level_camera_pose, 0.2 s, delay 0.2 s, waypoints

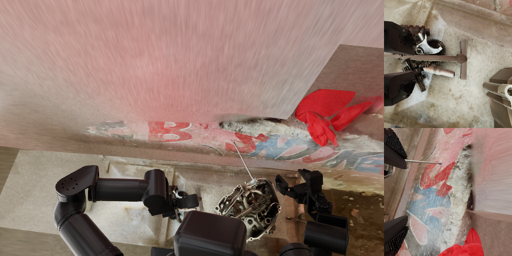R 389 1071 314, -19 59 78, 97 -2 24, 82. L -87 1214 195, 12 98 15, 20 12 -97, 31. Camera 1300, -1 90 43, 100 1 0
R597768328481559578597498524082 L478804299512598515520512403031

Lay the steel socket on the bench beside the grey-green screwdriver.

L497806295515598515502515401030
